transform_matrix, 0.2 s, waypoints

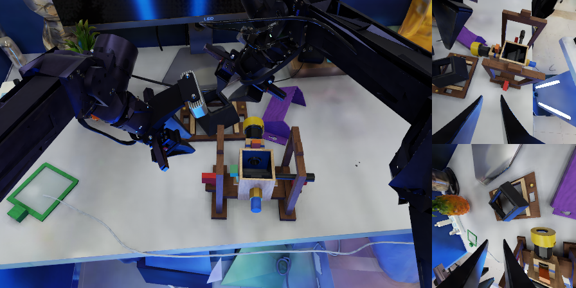R 522 -147 148, 32 39 -86, -43 -75 -50, 25. L 433 -54 139, -1 -67 -75, -100 0 1, 30. Camera 71 -12 607, 59 -15 -80, -25 -97 0
right matrix: 0.847 -0.426 0.319 0.522 -0.527 -0.755 0.391 -0.147 0.074 -0.499 -0.864 0.148; gripper: 0.025
left matrix: 0.004 -1.000 -0.006 0.433 -0.746 0.001 -0.666 -0.054 0.666 0.007 -0.746 0.139; gripper: 0.030

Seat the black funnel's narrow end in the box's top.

right matrix: 0.904 -0.230 0.362 0.540 -0.374 -0.836 0.403 -0.138 0.210 -0.499 -0.841 0.138
left matrix: 0.003 -1.000 -0.006 0.434 -0.746 0.001 -0.666 -0.054 0.666 0.006 -0.746 0.139
